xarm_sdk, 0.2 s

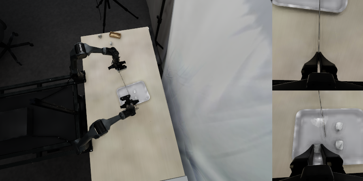R 410 -13 27, -7 50 -86, 99 17 2, 20. L 367 291 46, 5 -31 -95, -97 -24 3, 2. Camera 432 -265 1200, 5 28 -96, 98 -18 0
right.set_servo_cartesian([410.2, -12.5, 26.8, 178.9, -30.4, 100.2])
right.set_gripper_position(173)
left.set_servo_cartesian([367.5, 290.7, 46.3, 178.5, -18.0, -75.7])
left.set_gripper_position(14)

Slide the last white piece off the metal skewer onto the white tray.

right.set_servo_cartesian([402.1, -11.6, 22.8, 181.4, -29.8, 98.8])
right.set_gripper_position(82)
left.set_servo_cartesian([367.4, 290.7, 46.3, 178.5, -18.0, -75.7])
left.set_gripper_position(0)
